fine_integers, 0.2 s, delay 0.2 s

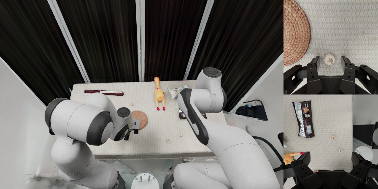R 331 -253 309, 0 -2 -100, -100 1 0, 85. L 295 127 22, 0 1 -100, -100 0 0, 45. Camera -120 8 1130, 56 3 -83, 4 -100 -1
33110,-25331,30934,22078,-22204,176,8488,29528,12665,2221,-22202,22116,59,4508

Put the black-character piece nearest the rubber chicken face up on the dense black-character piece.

33110,-25331,30934,22078,-22204,176,8487,29666,12663,1983,-22236,22147,-37,211
